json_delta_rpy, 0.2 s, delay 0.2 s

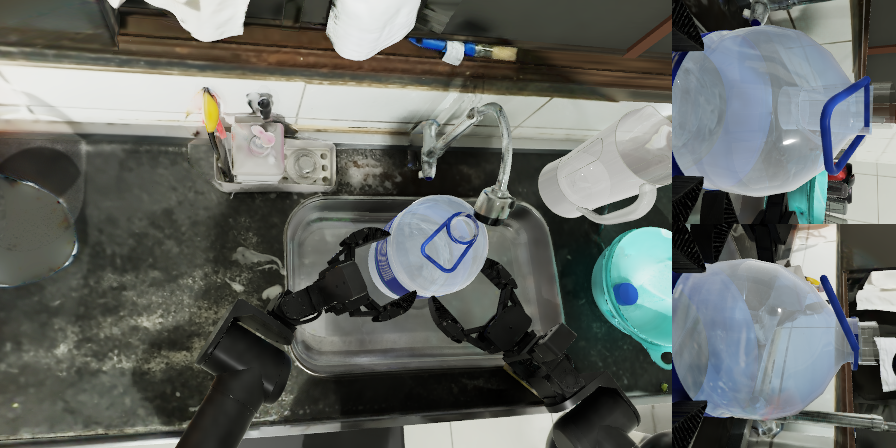R 412 -157 81, 77 62 -16, 62 -78 0, 104. L 434 -80 73, 34 -91 -24, -93 -36 1, 103. Camera 297 203 865, 25 -20 -95, -5 -98 19

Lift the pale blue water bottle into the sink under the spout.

{"right": {"position": {"x": 0.2, "y": -0.6, "z": -4.3}, "grip": 0.93}, "left": {"position": {"x": 0.2, "y": -0.7, "z": -4.2}, "rotation": {"roll": -0.1, "pitch": -0.2, "yaw": -0.1}, "grip": 0.93}}
